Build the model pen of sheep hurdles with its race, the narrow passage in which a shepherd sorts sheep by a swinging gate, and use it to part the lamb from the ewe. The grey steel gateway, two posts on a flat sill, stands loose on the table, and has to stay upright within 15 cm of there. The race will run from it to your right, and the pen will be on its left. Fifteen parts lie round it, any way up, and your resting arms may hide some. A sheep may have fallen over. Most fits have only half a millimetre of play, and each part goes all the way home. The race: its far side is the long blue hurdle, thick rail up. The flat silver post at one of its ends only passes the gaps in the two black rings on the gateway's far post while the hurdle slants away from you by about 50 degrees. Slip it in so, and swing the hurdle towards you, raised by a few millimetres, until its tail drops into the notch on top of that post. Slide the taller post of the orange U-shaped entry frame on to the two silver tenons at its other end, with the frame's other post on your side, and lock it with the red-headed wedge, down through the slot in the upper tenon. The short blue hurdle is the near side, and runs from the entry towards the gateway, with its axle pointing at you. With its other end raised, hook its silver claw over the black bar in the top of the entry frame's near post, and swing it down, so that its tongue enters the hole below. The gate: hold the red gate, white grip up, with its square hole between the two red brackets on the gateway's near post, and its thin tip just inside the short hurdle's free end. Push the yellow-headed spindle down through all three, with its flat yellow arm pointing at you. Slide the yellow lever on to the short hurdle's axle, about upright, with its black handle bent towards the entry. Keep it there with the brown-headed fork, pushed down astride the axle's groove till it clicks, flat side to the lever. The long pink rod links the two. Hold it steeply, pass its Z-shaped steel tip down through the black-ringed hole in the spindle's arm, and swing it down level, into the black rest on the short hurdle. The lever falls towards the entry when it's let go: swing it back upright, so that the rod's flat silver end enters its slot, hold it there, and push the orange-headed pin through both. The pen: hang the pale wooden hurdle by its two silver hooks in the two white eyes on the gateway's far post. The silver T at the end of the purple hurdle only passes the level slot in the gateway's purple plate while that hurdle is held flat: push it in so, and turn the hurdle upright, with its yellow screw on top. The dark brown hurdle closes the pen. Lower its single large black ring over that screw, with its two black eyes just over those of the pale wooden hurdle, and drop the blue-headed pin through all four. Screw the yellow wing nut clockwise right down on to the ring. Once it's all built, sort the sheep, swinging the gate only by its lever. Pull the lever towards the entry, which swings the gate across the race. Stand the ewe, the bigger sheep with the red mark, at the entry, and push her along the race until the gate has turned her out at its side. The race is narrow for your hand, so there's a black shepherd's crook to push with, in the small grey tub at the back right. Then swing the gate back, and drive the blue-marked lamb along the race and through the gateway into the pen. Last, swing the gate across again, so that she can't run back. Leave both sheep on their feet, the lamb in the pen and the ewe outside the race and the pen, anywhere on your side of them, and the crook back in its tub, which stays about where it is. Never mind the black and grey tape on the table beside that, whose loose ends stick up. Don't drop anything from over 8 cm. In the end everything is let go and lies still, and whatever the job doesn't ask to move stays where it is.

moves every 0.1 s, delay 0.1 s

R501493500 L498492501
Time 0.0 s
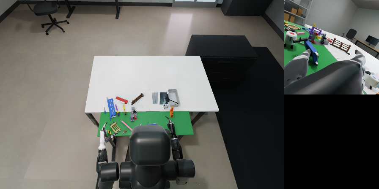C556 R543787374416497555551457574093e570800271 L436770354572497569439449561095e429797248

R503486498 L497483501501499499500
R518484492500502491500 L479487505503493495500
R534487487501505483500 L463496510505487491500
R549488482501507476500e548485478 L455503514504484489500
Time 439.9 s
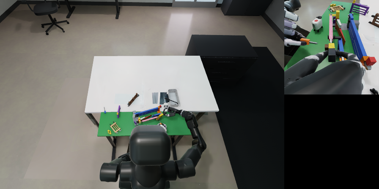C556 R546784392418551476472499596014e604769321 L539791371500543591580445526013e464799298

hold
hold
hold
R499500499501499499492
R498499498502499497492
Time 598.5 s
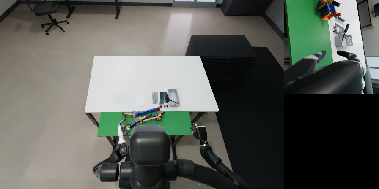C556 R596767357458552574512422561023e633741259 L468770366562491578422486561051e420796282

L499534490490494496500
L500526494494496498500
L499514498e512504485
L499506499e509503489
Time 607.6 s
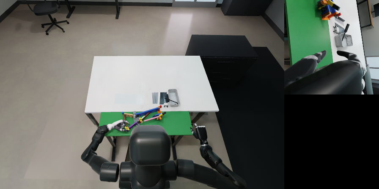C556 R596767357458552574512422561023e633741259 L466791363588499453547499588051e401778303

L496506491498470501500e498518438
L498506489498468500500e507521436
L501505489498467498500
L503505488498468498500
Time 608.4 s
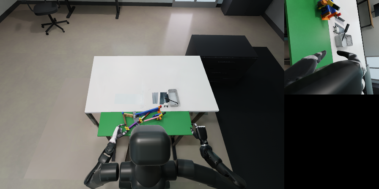C556 R596767357458552574512422561023e633741259 L463792362590504544456498590051e412792264

L507500494500473496500
L507500496499477497500
L507500497499479496500e547511492
L506500499500481497500e541508496
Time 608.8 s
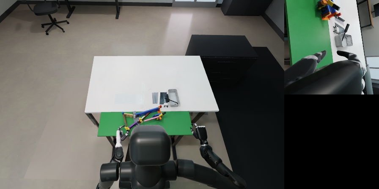C556 R596767357458552574512422561023e633741259 L464792361571503570430497571051e431799256

L506502499500484498500
L505502500499491498460
L504503499498497498460
L501501500499499500462
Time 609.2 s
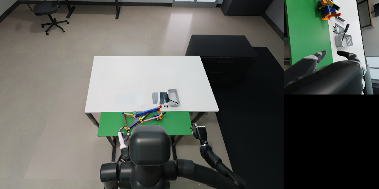C556 R596767357458552574512422561023e633741259 L465792361555501584416499555044e444802256

L500501500500500500462
L500501500500500500462
hold
hold
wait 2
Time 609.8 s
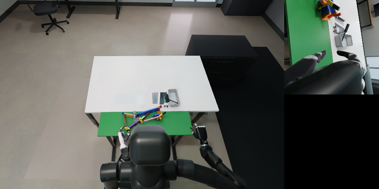C556 R596767357458552574512422561023e633741259 L465792361554501584416499554044e444802256

L500501500500500500522
L500501500500500500522
L500501500500500500518
L500499499500500500506
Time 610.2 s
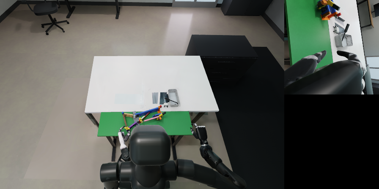C556 R596767357458552574512422561023e633741259 L465792361554501584416499554053e444802255

hold
hold
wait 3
L501497501500511499500
L501495502501521499500
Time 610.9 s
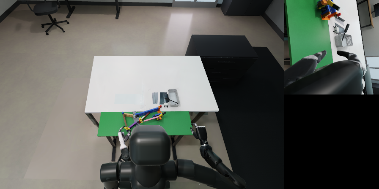C556 R596767357458552574512422561023e633741259 L466793360557501582418501557055e442801256

L495497502502526502500
L493499503501528503500
L491500503501526503500
L490500504502522504500
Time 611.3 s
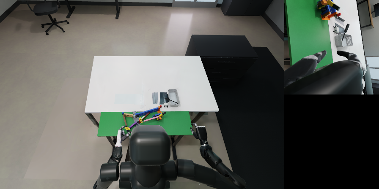C556 R596767357458552574512422561023e633741259 L468792360580499560440503580055e426798258

L492500504501519503500e455479523
L494499503501517502500e462480523
L496498503501510503460
L497499503501503502460
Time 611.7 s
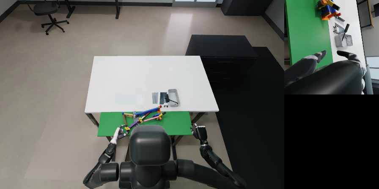C556 R596767357458552574512422561023e633741259 L466792360593499536464502593055e409791265

L499499502500501500464
L500500501500500500481
L500500500500500500481
L500499500500500500481
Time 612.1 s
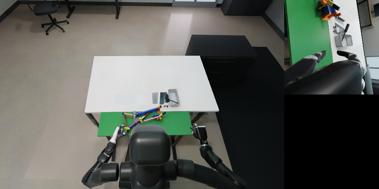C556 R596767357458552574512422561023e633741259 L465792361594500533467500594025e406789267

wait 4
L501501500500508500490
L501501500500515499490
L498501502500518501490
L497500503501518501490
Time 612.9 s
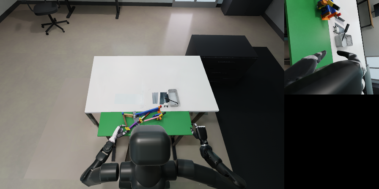C556 R596767357458552574512422561023e633741259 L466792360598499520480501598025e403787271

L497500503501519501490
L497500503500519501490
L497500504500518502490
L498499504501518501490
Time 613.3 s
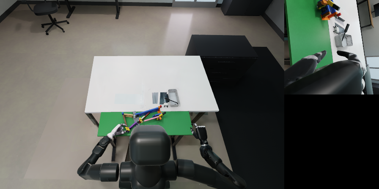C556 R596767357458552574512422561023e633741259 L466792360600499493507501600025e398782281

L498499504501518501490
L499499504501518500490
L500499504501518500490e511500531
L500499504501518500490e515502532
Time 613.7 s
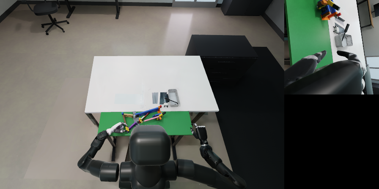C556 R596767357458552574512422561023e633741259 L465792360595499468532501595025e398779292

L502498505501518500490
L502498505501519500490
L502498505500511500490
L502498505500503500490
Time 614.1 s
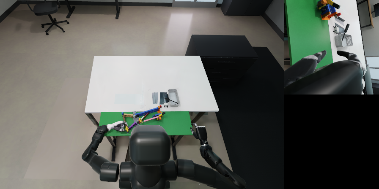C556 R596767357458552574512422561023e633741259 L465792360584500446554500584025e402778304

L501499502
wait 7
L501500500500500500540
L501500500500500500540
L500500500500500500528
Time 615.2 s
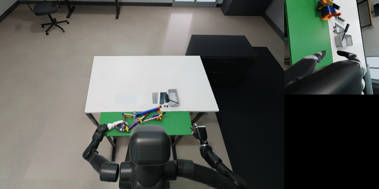C556 R596767357458552574512422561024e633741259 L465792361583499444556500583039e403778306

L500500500500500500508
hold
hold
hold
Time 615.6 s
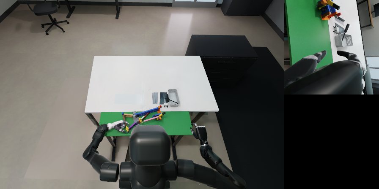C556 R596767357458552574512422561024e633741259 L466792361583499445555500583055e403778304

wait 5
L498500499500491500500
L497500499500481500500
L496504493500475501500
L495507490499472502500
L497506488498471501500e503519438
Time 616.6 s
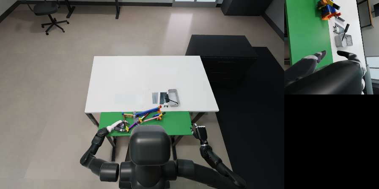C556 R596767357458552574512422561024e633741259 L466791364596500470530499596055e400781293

L499506487498471500500e513522439
L501504489499472498500
L503504488499475498500
L503503491499479498500
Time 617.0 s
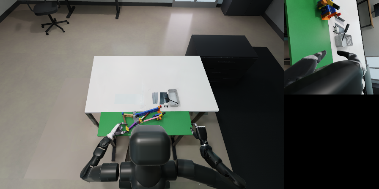C556 R596767357458552574512422561024e633741259 L464792362599502511490499599055e404787274

L503502493499481498500
L503501495499483499500
L503500495500485499500
L503500497500492498460
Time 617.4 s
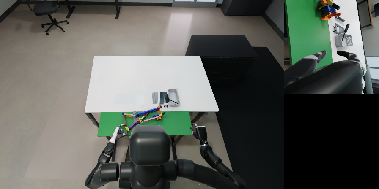C556 R596767357458552574512422561024e633741259 L465793361594502534466500594055e411792264

L502501497500497498460e503501496
L500501499500499500461e497499500
L500500499500500501461
L500500500500501500461
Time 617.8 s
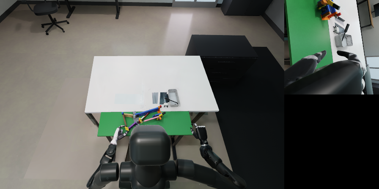C556 R596767357458552574512422561024e633741259 L465793360591500541459500591044e415794261

hold
hold
hold
hold
L500500500500507500490
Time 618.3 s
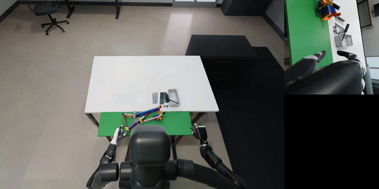C556 R596767357458552574512422561024e633741259 L465793360591500541459500591044e413793262

L499500500500514500490
L497500502500517501490
L497500503501518501490
L497500503501518501490
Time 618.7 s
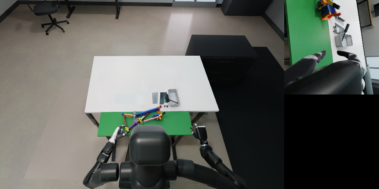C556 R596767357458552574512422561024e633741259 L465792360597499523477501597044e408790267

L498500503501518502490
L499500502501518502490
L500500500500500500490
L500500500500500500490
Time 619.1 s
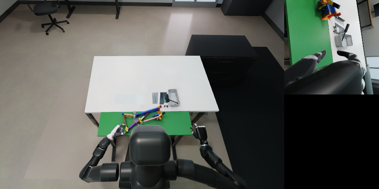C556 R596767357458552574512422561024e633741259 L464792360600499503497500600045e401786275

L503502494499504499490
L502501498500504500490
hold
hold
